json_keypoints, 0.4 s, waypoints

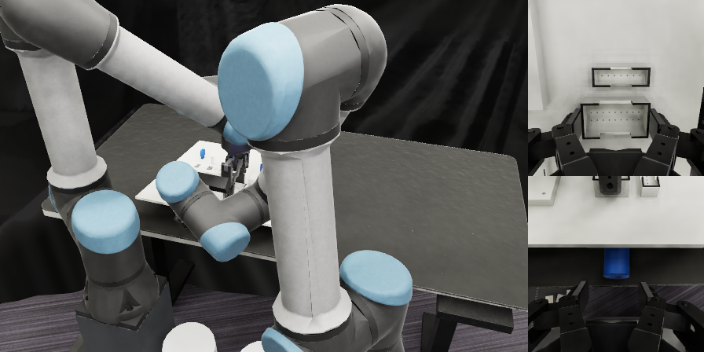R 189 118 50, 50 0 -87, -2 -100 -1, 52. L 335 121 74, -20 0 -98, -98 1 20, 64. Camera -619 -251 840, 78 24 -58, 30 -95 0
{"right": {"points": [128.8, 118.1, 154.3, 189.5, 153.8, 50.8, 188.4, 82.2, 50.2]}, "left": {"points": [358.6, 120.1, 191.2, 293.5, 120.8, 82.0, 375.7, 120.2, 65.2]}}

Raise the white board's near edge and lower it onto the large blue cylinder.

{"right": {"points": [111.9, 118.0, 163.4, 172.9, 152.9, 59.7, 171.5, 81.2, 59.5]}, "left": {"points": [357.5, 120.2, 191.3, 313.2, 120.7, 77.7, 356.0, 120.3, 69.4]}}
